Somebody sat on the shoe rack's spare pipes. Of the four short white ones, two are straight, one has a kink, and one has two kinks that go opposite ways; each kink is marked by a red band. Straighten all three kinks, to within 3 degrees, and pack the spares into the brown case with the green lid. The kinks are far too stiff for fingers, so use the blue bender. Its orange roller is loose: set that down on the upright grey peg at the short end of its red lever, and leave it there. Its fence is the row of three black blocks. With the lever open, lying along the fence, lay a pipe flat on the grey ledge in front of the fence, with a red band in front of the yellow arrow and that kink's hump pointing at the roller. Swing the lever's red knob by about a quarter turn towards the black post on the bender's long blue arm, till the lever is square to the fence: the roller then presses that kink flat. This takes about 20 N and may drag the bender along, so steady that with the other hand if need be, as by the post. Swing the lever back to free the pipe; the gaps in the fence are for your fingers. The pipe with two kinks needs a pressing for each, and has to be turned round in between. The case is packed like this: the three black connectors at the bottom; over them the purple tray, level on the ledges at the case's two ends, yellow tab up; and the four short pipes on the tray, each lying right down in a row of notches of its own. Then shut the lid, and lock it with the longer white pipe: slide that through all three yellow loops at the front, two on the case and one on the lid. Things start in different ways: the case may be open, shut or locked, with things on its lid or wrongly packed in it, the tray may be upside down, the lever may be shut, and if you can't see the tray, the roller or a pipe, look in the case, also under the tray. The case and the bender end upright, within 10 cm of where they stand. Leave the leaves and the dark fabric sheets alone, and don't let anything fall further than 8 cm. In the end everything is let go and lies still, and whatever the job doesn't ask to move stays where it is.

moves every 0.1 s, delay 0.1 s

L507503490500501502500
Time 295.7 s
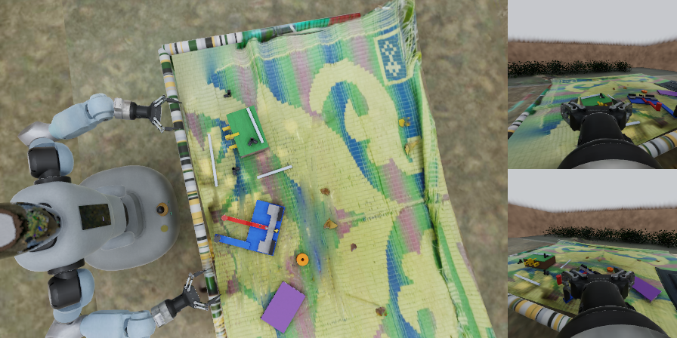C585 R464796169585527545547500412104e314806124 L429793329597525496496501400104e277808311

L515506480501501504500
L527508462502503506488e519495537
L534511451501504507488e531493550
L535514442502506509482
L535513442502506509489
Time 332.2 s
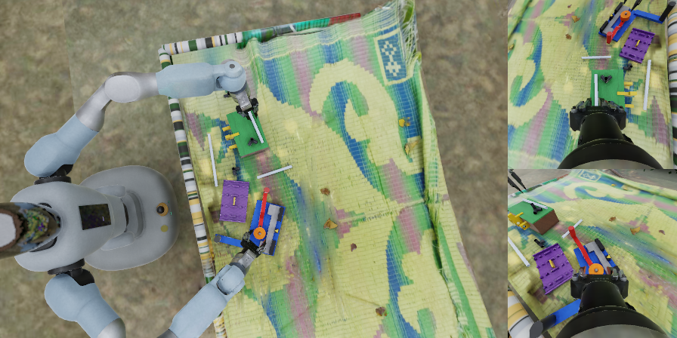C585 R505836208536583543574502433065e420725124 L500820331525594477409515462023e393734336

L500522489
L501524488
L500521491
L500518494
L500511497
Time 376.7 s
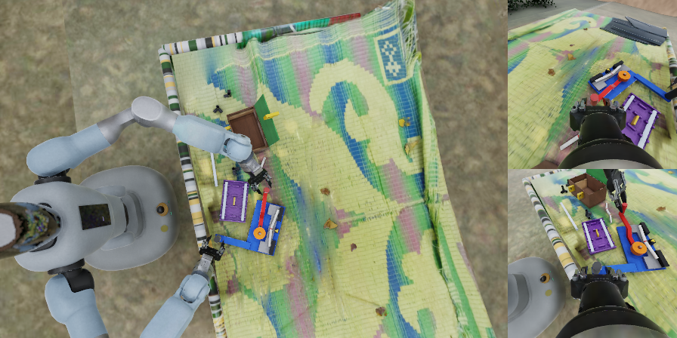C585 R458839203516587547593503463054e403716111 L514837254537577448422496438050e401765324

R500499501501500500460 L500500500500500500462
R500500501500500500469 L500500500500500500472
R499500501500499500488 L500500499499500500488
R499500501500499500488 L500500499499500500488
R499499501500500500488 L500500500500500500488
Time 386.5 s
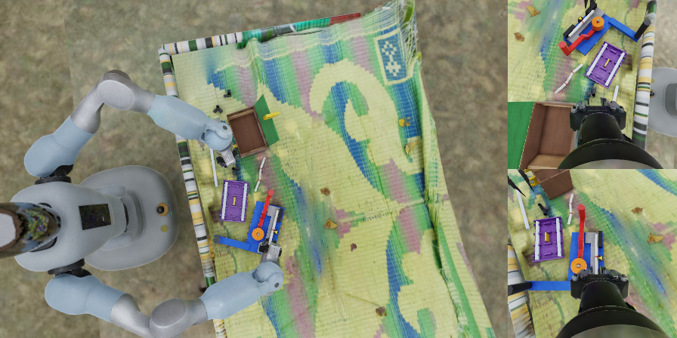C585 R517843202507595529596501473023e435727154 L474836282508597476409497459035e393721332

R501517502
R501511501
R501507501
R502503501501500500478e500506497
R501501500501500500478e500504496
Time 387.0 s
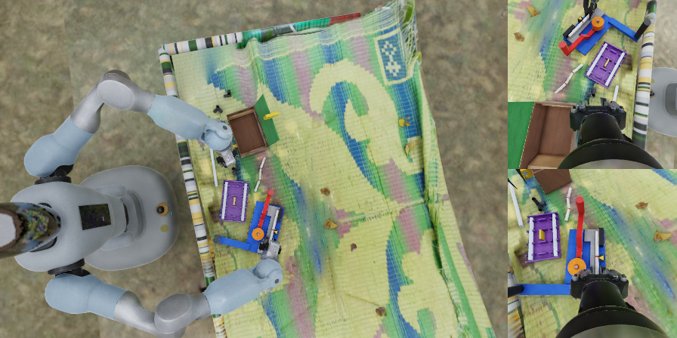C585 R518848203507595529596501473015e436731155 L474836282508597476409497459035e393721332

R500500499500500500486
R500500499500500500491
R500500499500500500491
R500500499500500500491
R500490499
R500480499
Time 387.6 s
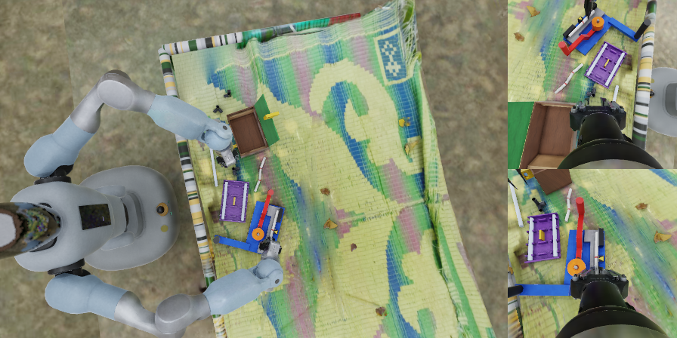C585 R517847203507595530596501474009e436731154 L474836282508597476409497459035e393721332

R496477502
R490480506
R476483517500497500491
R467483526501495500491
R457489534501494501491
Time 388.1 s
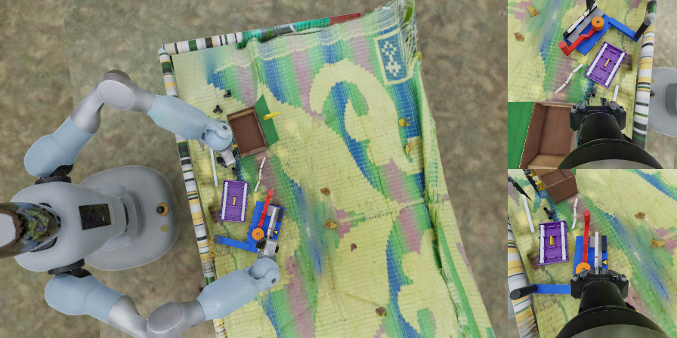C585 R511837209507595530597500476009e433723151 L474836282508597476409497459035e393721332

R453494538501494500491e492487488
R450503539501494500491e494493490
R450508539502494501491
R454516535501494501491
R459520531501495501491
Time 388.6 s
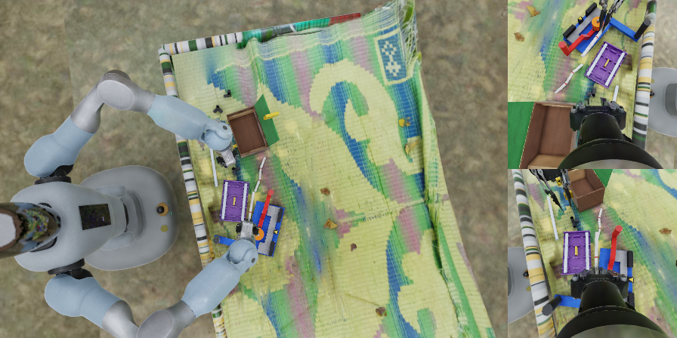C585 R488839228505594533599500486009e431718149 L474836282508597476409497459035e393721332

R468519524501496501491
R477515516
R490507508e501497507
R495502503e501495507
hold
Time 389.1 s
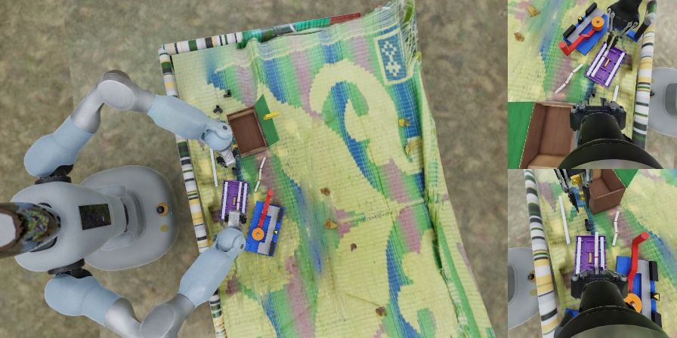C585 R480844234503594534599501489009e432719151 L474836282508597476409497459035e393721332

hold
hold
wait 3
R500510500500499500491 L501509498
R500519499 L502517496500499500500
R500523497500499500491 L502526495500498500500
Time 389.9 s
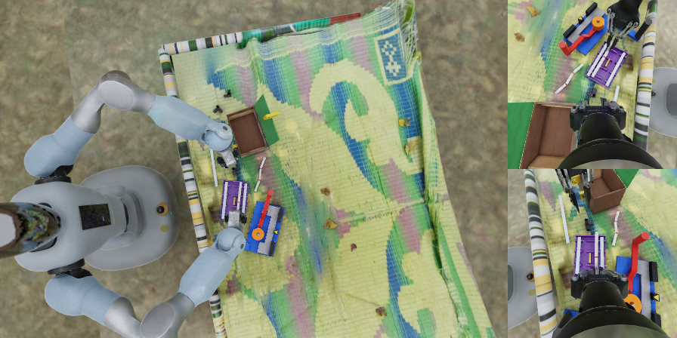C585 R480847234503594534599501490010e432720152 L474839281508597476409498459035e394723331

R501520498 L502528495e511510491
R501513499 L501524496e510506489
R500508499 L500520501500499501500
R501504499499500500514e501498506 L500513503
R501502499499500500506e501496507 L500509502
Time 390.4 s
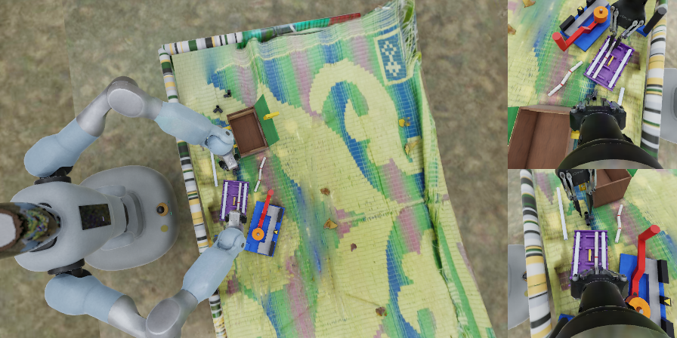C585 R480853234502594534599501490011e434723153 L475849280508597476410497457035e398726328

L500504501500500500471e503496494
R502500499 L500502501500500500471e503495494
L501500503501500500481
L500500501501500500493
L500500500501500500493
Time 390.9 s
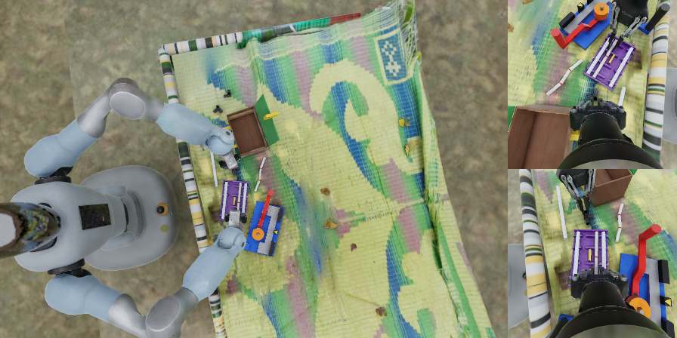C585 R480853234502594533600501490016e434722155 L475850280509597476410497457013e399726327

L500500500500500500493
R501489500
R501478500
R505473507501500499500 L500489501
R508476513502500499500 L500477502
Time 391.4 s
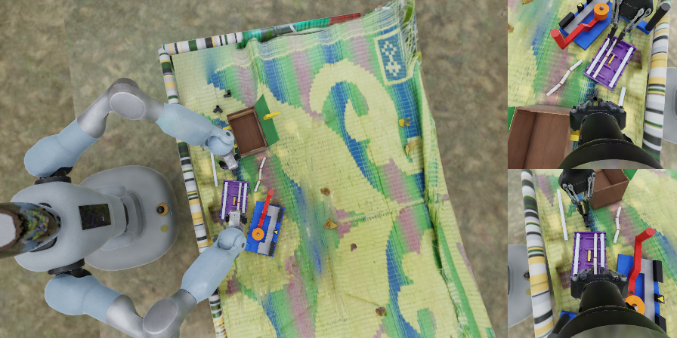C585 R482847234503594533599500490016e433720156 L475849279508597476410497457014e398724327

R516485528504499497500 L505464508e493474497
R526492539505500495500 L508458513e492472496
R532498547506500495504 L515451524
R535498549506500494500 L520446530
R535498548506500494505 L526453539
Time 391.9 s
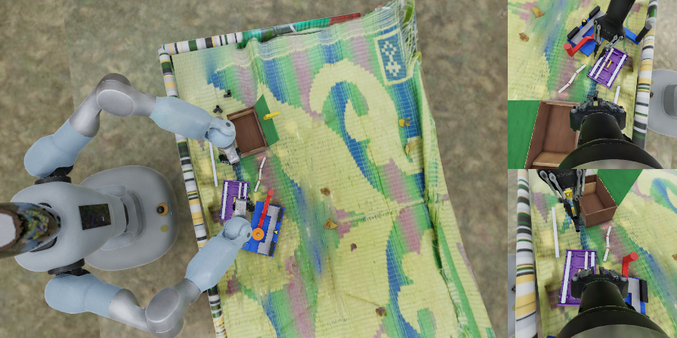C585 R494843253510591541599493490018e436724164 L478828286507597475409496458014e396716326

R534498546506501494500 L529463544
R527498534504501496500e506524517 L526484543
R519498523503500497500e504520510 L525498539
R510498512 L519519533
R502500505 L517531530
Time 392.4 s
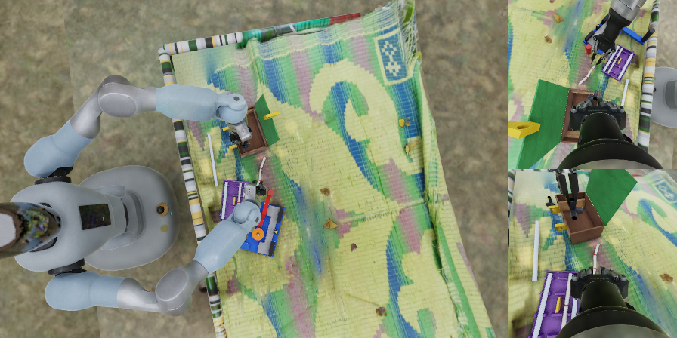C585 R505842268516587547599487490020e438732173 L491820305509597475409498458014e398718324

R500499501 L509538520
L504538511
L502537504e505528503
L500537501e504528504
Re501505495 L500532499
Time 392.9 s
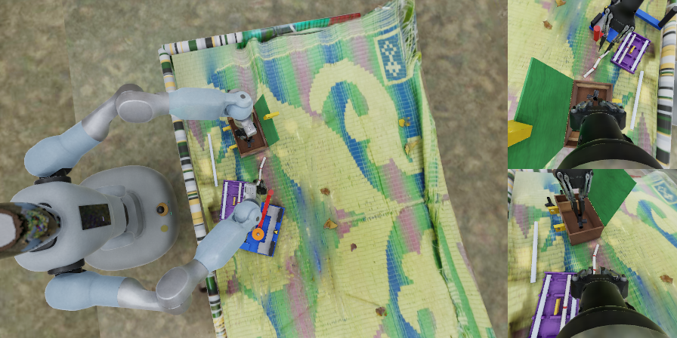C585 R505842268516587547599487490020e439733174 L493839310509597476410498457014e403731323

Re501506495 L500528501
L501517501
L500510500
L501503500
hold
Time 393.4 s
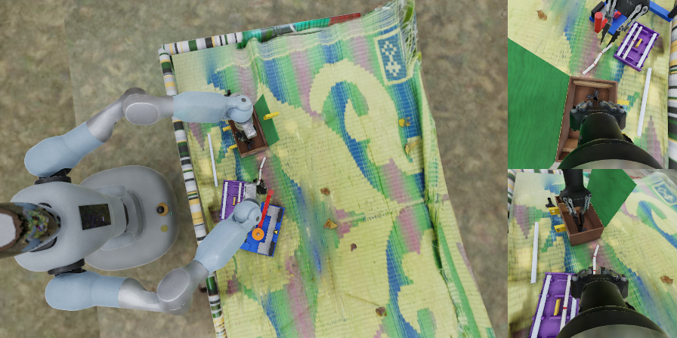C585 R505842269516587547599487490020e439734173 L493846310509597476410497457014e404738323

hold
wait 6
R500507506 L500500500500500500514
R501514512 L500500500500500500514
R500521517 L500500500500500500511
R501522518
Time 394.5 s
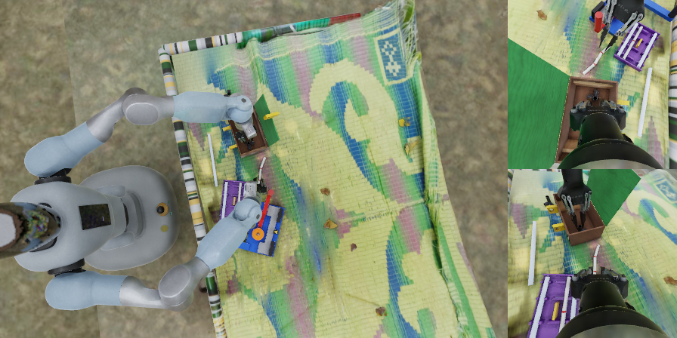C585 R505848273516587547599488490020e439739176 L493846310509597476410497457026e403736323

R502520511 L500487500
R502517505e501520503 L500475500
R503511501e501517497 L501459501
R500507502 L501453503
R499503501500501500480 L496457508503502500500
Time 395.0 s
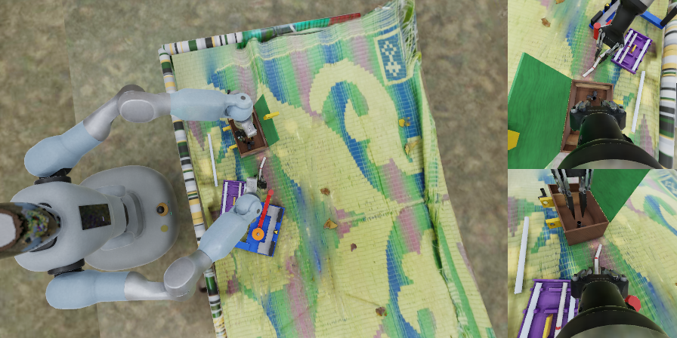C585 R506854275516587547599487490020e440745179 L493833309508597476410497457026e401730325

R498503500500500500480 L490464513505504499500e485476511
R498502500500500500487 L476475525509508500500e478473518
R498502500500500500490 L467480533512512500500
R498491500500500500490 L460490540515516500506
R498481500500500501490 L456498544516517501506
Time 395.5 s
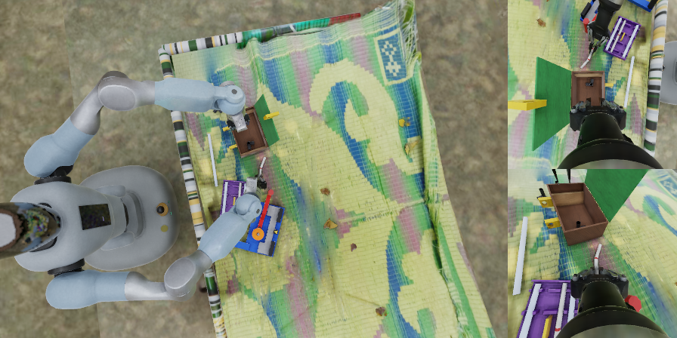C585 R506854274517587547599487489010e440745177 L482822324507600494404505474027e392717331

R498476495e500489485 L453508545516517503506
R496478488e499489478 L454513544516517504500e475489517
R489482471500500502490 L457520540515516505500e480497517
R484481461 L461525535513514505500
R485482450500500502490 L470522524509510504500
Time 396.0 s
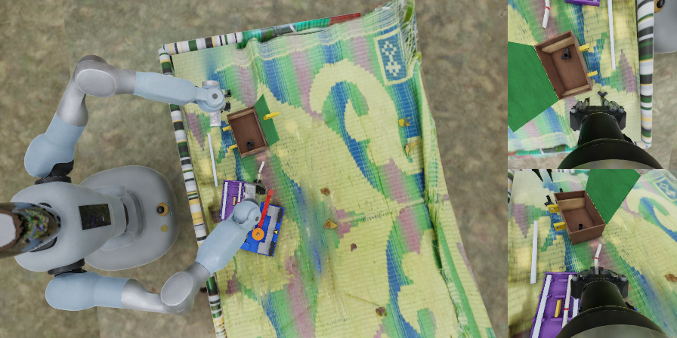C585 R503843263515587547599489488010e438738165 L461830347504598522400503504033e381710338

R485484446500499503490 L477516518506507504500
R490487444500499504490 L489507509503503502500
R497488443501500504491 L496502503
R504493442501500503490e486500462
R510495441500501503490e487505466
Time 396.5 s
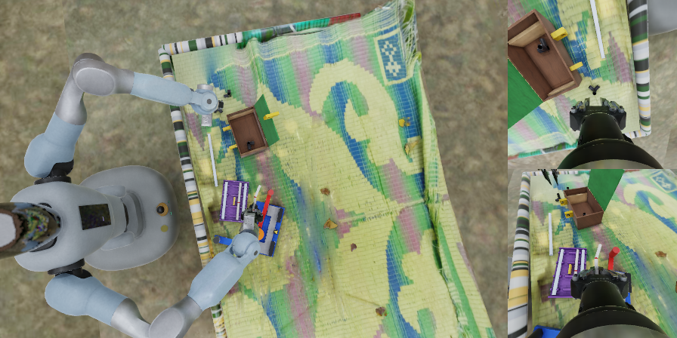C585 R500837234510588547599495489010e433732145 L456834351502596527401499510033e380710339

R517499445500501504490
R524501447501501503491
R532508449500501502491
R536512452499502503490
R530510467e508522512
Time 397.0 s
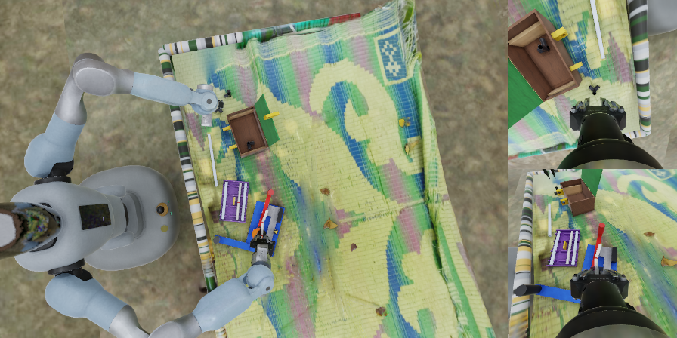C585 R510838209503588548599502489010e430736138 L456834351502596527401499510033e380710339

R524507477e506519509
R512503491
R505501498
R500499503
R500499503
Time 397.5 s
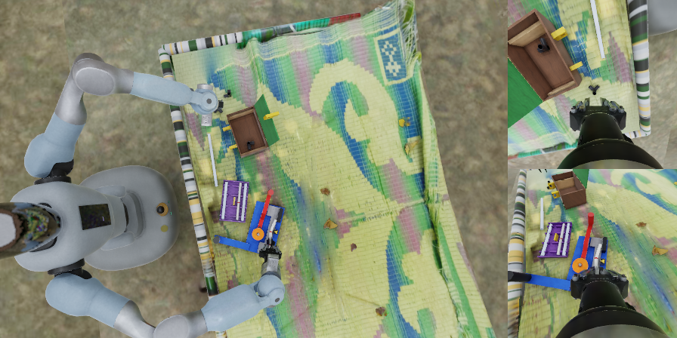C585 R516840203504588547599502487010e432742141 L456834351502596527400500510033e380711339

R500499502
R500499502
R500499503
R500499503
R500499502
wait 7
R500508500500500501491 L499508501500499500500
R501515501500501502491 L499517502500497500500
R500518499 L497526503500496500500
R501515498 L498528502500496500500
R501510498 L499524500
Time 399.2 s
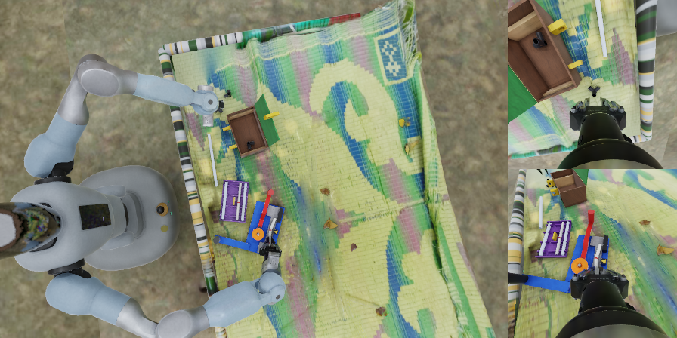C585 R516846203503588547599504487010e433745143 L455843353501596527400500504033e382714339

R501507499 L500519500
R501504499500500500514 L501512499
R501502499500500500509 L501508499
R500501499500501500506 L501504498500501500473
L501502498500501500473e499504502
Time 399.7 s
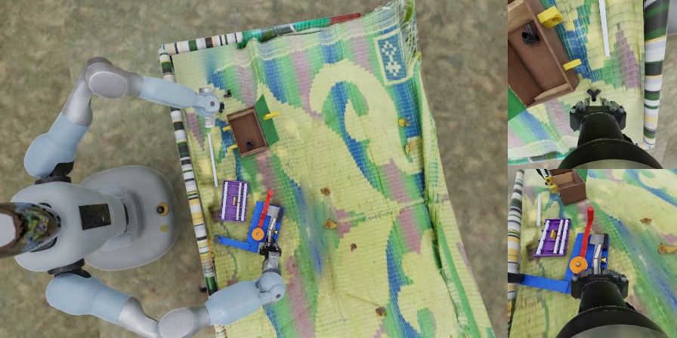C585 R516848204503588547599504487018e434746144 L455848353501596527400500504025e384718340

L501501498500500501481
L499501498500500501493
R501500498 L500501499500500500493
L500501499500501500493
R500487500
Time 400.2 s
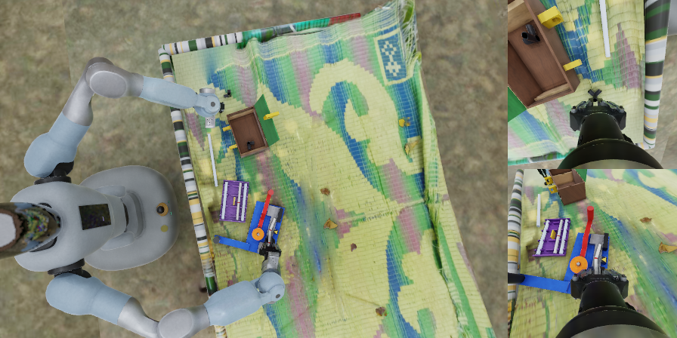C585 R516848203503588547599504487018e433744142 L455848353501596527400500504014e384718340

R500474500
R489466499500501500505 L500490499
R477466498500502500505 L500478499
R457470497500503500515e470480449 L507465497
R443472499500504500512e461485442 L513460494
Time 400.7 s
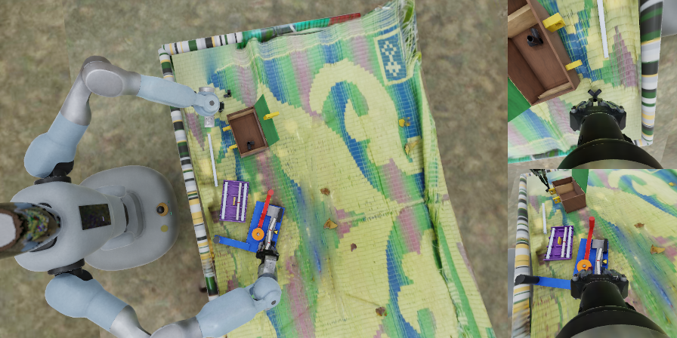C585 R507832200507588546598503479028e423736128 L456839352500596527400499504014e383715339

R433476503502504500520 L525453488
R430480505502504500514 L533447486e506490489
R427488503501504501517 L541455483e515498484
R428492502501504500511 L545466481
R430500502502504500509 L542487480
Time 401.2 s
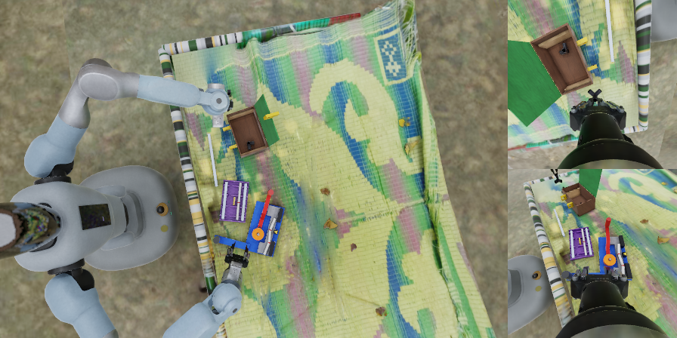C585 R478825198513588546595503469051e403735106 L470819345501596527400499505014e388712333

R432506501502505500500 L538501484
R447508502501503500500 L530521487
R461507503501501501500 L527532488
R481504501 L517538492
R492502500 L509536495
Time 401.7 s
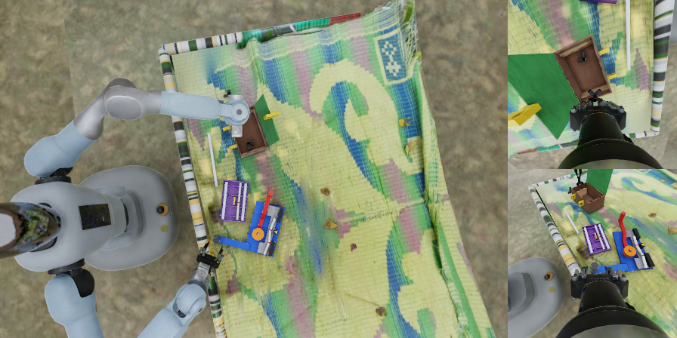C585 R456827198516587547593503463054e387738096 L485828338501596527400500505014e400722323

L502535498
R499502500 L501536498
R499502500e502491502 L499533499
R499502500e502489502 L499528499
L500517500
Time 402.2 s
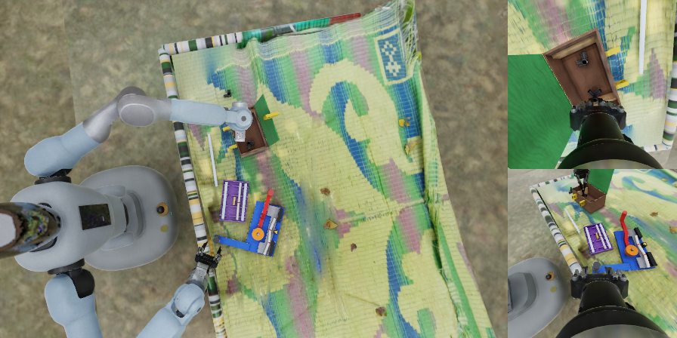C585 R456827199516587547593504463054e387737096 L486845338501596526400500505014e404732321

L500509500e501511503
L501503500e499507503
L499503498
L499503498
L499503498
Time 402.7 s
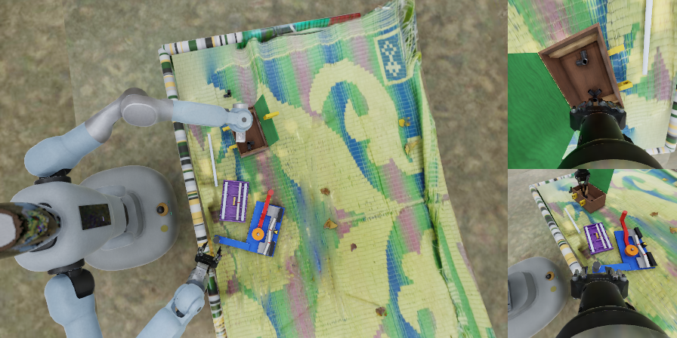C585 R456827199515587547593504463054e387736096 L486846338501596527400500505014e404734322

L499503498
L499503498
L499503498
L499503498
L499503498499500500514
L499503498499500500514
L498502499500500501511
hold
L500487499
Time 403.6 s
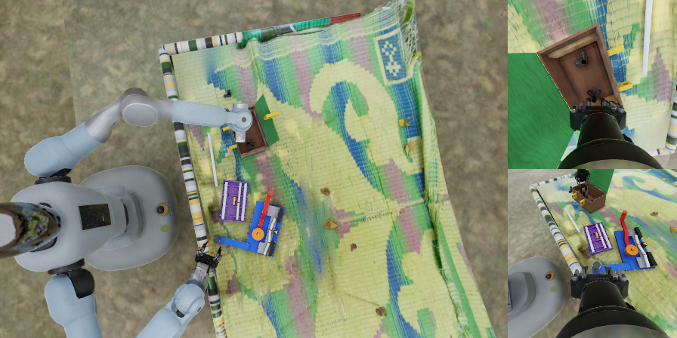C585 R456827199515587547593504463054e387736096 L486846338501596527400500504026e404733322

L500475499
L502459499
Re501489502 L502453499
Re502487503 L505461491497498498500
R500499498 L507472483494496498500
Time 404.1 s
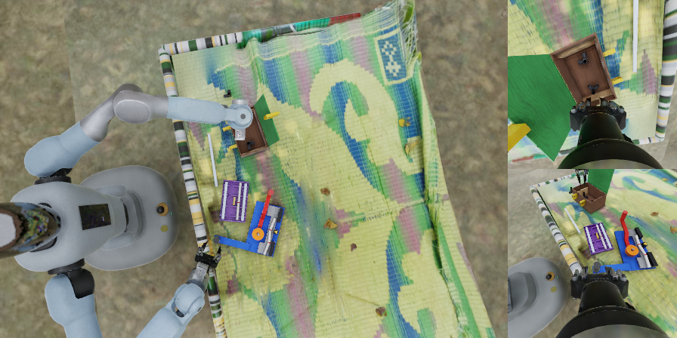C585 R456827199515587547593504463054e388734097 L487830337501597525400500503026e402727322

L511487465489492497505
L519494451484489495505
Re502490503 L522499440481488495507
Re502487504 L522501439481487495505
L522501438481487494506e503519503
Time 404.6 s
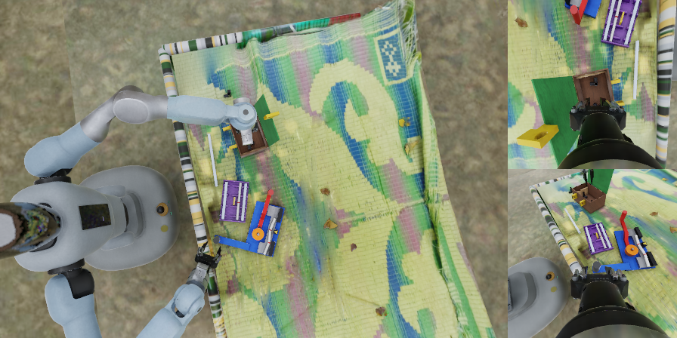C585 R456827198515587547593504463054e388731097 L495826312506600498402505483033e403729322

L522501437480487494500e501521506
L521501436479487495506
Re503486505 L521502436480487495505
Re504483506 L521501436480487494507
L518502435480488495505
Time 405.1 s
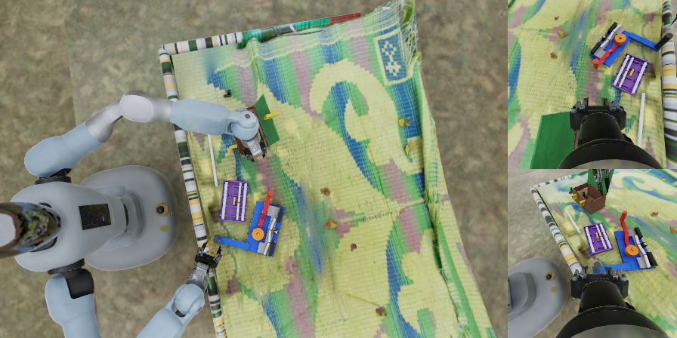C585 R456827199515587547593504463054e389726099 L507826281521592467410505457042e404739323

L517502439480488496506
L517502440481489496500
Re504483507 L512502455486491497500
Re505479509 L507502467490494498500e499520501
R501501498 L503500482495498499500
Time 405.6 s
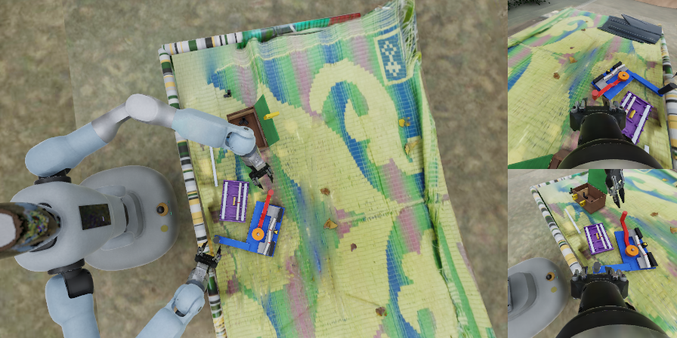C585 R456827199515587547593504463054e390722100 L515826256535578448419497441047e404749324

L500500494
hold
hold
L500499498
L500499498
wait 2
R501507502 L502507497
R502514505 L504514495
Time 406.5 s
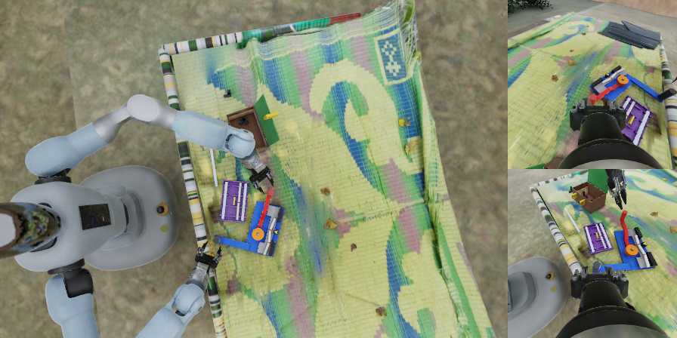C585 R456828199516587547593503463054e392719103 L515826255535577447419496441047e404752323

R502519507 L505522494
R503520508e520494515 L506524495499499501500
R502519507e519494515 L505523496
R501518504 L505520497
R500511502 L503512498
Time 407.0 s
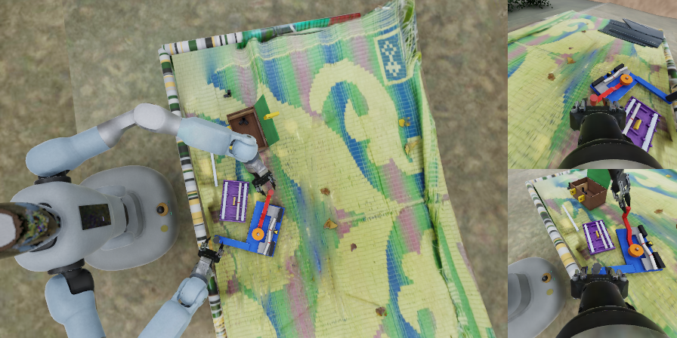C585 R457838202516587547593503463054e399718108 L518836251535577446420495441047e406757318

R501503501 L500505500
R502498501500500499460 L500501502500500500464
R501499501500500499460 L500501502500500500464
R500499502500500500469 L500501502500500500474
R499499501500500500488 L499501500500500501489
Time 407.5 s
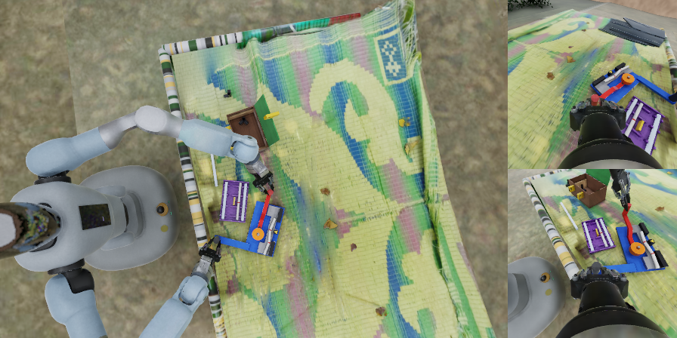C585 R458839202516587547593503463027e401718109 L518837251535577446420495441024e407758316

R499499501500499500488 L499501501500500501489
R499499501500499500488 L499501501500500500489
R499499501
R499499501
R499499501
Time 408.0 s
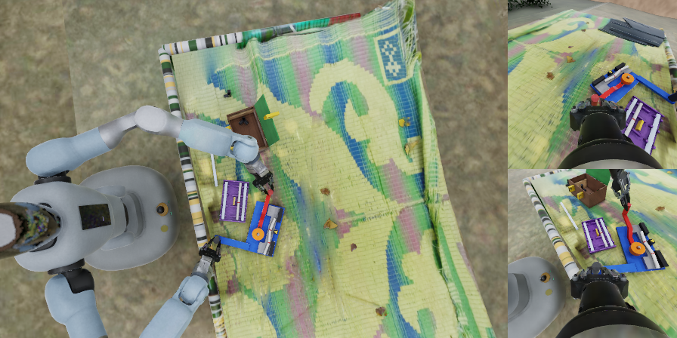C585 R458839202516587547593503463027e401718109 L518837251535577446420495441024e405758320

R499499501
R499499501
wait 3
L489500502500498500490
L478500505500496500490
L466500504500495501490
L461499502500494501490
L464499499500495501490
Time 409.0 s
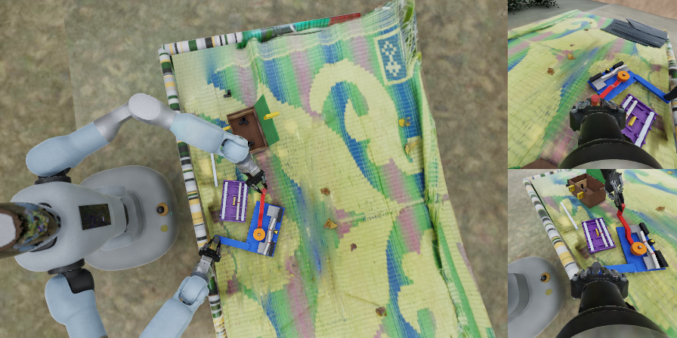C585 R458839202516587547593503463027e401718109 L508837253539577449425495434024e399757329

L469500497500497500490e483492522
L475500496500497500490e489487515
L477500496501498501490
L480500495501498501490
L480500495501498501490
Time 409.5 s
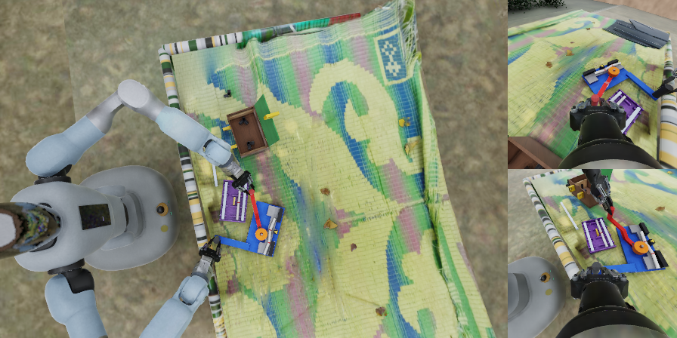C585 R458839202516587547593503463027e401718109 L496836251542577452429495430024e392755338

L480500494500497500490e494488507
L481500493e496484506
L480500492501498501490
L482500492501497501490
L481500490500498500490
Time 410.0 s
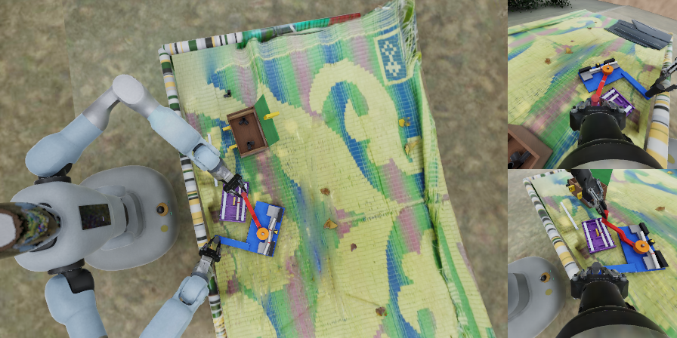C585 R458839202516587547593503463027e401718109 L488835248545577455433495426024e389751341

L482500490500498500490e499487501
L483500489500497501490e502483499
L482500488501498501490
L483500487500498501490
L484500487500498501490
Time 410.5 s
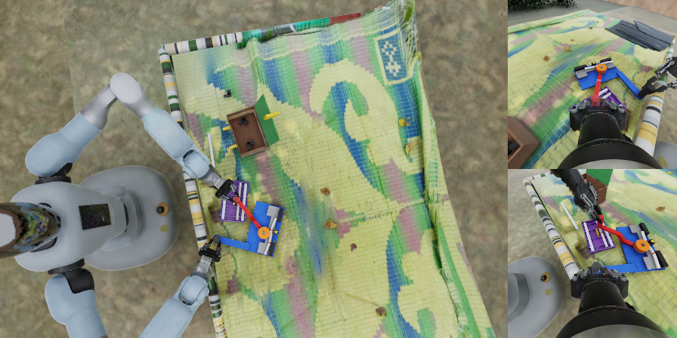C585 R457839202515587547593503463027e401718109 L481835244548577458438496422024e389748342

R501499502 L480499480499497501490e506491495
R502498502 L475498471499497501490e509490492
R503497502 L471498462499499501490
R504496504 L468497454498501502490
R505495506502501498490 L468495446496502502490
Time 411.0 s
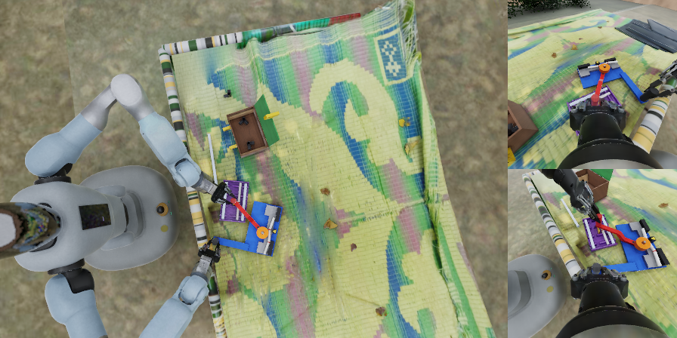C585 R456840201514588545593504463027e401718109 L477836242554578468449500414024e392748339

R505494506503501498490 L468495440496502502490
R503494507503500499490 L471494441495502502490
R501494508 L478494450496502501490
R500495508 L489495471497501500490
R500495508 L494496484
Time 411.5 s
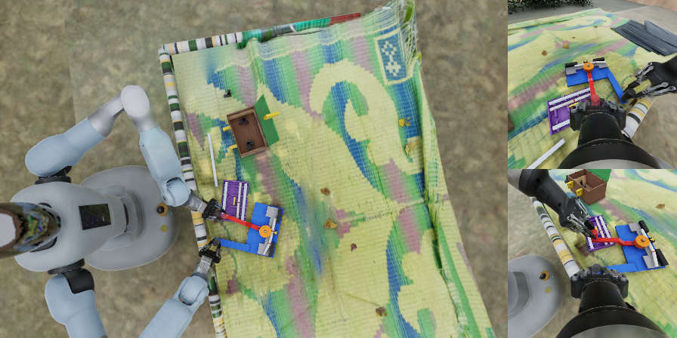C585 R458840200516588545593503463027e401718109 L468835225554578467451497413024e397750333

R500495507 L500497502498504500490
R500496507 L504497513498506500490
R500497506 L513499529499506501490
R502498502 L520501539500507500490
R502498502 L528502542500506500490
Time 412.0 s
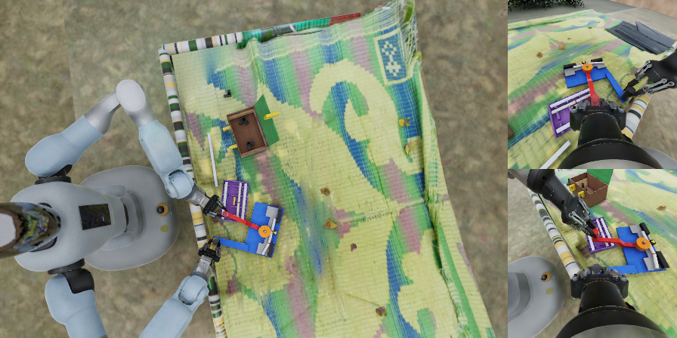C585 R457839202515587547593504463027e401718109 L473835234549577458440494420024e393747338

R502499502 L532502540500506500490
R502499502 L536502535501506500490
R502499502 L540503533501506500490e506487494
R502498501 L543503527501507500490e513489487
R502498501 L545503524501507500490
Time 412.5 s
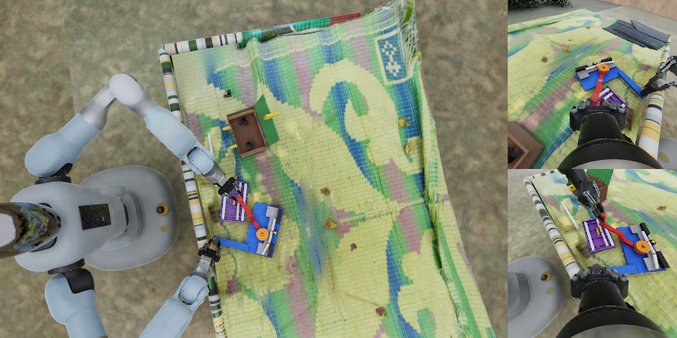C585 R457839202515587547593504463027e401718109 L488836248543577453431494428024e393744338

R502499501 L547503518500506500490
R502499501 L548503513500506500490
R502499501 L549503507501507500490
R502499501 L549503503501507500490
R502499501 L540503500500505500490
